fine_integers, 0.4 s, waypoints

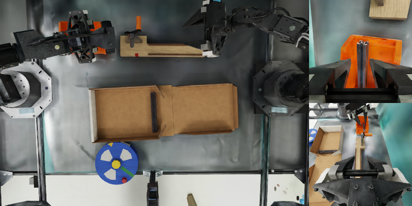R 161 -105 168, 0 78 -62, 100 0 0, 44. L 181 201 96, 36 -14 -92, -93 -8 -35, 29. Camera -22 5 864, -3 -1 -100, 0 -100 1
16135,-10487,16838,-16799,-16882,-8119,4386,18139,20148,9630,-21386,20222,-5439,2931

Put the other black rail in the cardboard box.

16127,-10490,16832,-16795,-16888,-8118,4460,18385,20266,9317,-21581,20029,-5384,2898
